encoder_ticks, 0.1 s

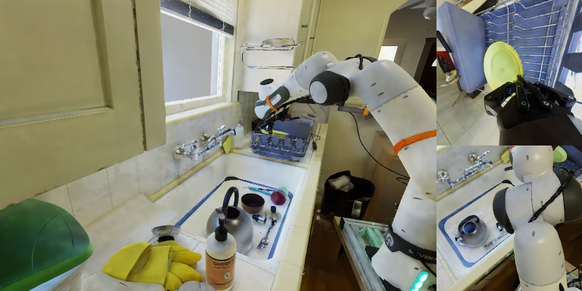R joints -35 44 -29 -80 -6 139 -35, 391 -713 299, -15 -48 -86, 22 84 -50, 5. Camera 416 559 636, 21 -92 -33, -97 -24 3
1649,2547,1721,1141,1980,3625,1646,5

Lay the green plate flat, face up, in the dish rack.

1621,2563,1741,1165,1999,3632,1619,0
